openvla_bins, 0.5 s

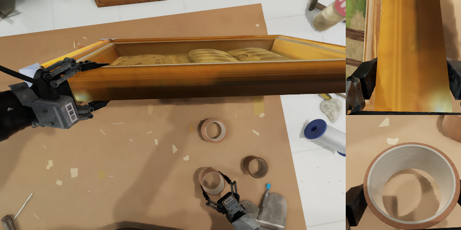R 147 252 641, -45 -55 70, 81 -59 5, 89. L -133 -71 340, 62 -41 67, 3 86 50, 66. Camera 701, 1 -8 -100

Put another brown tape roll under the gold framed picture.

99 78 120 128 128 128 121 128 128 128 128 128 128 70
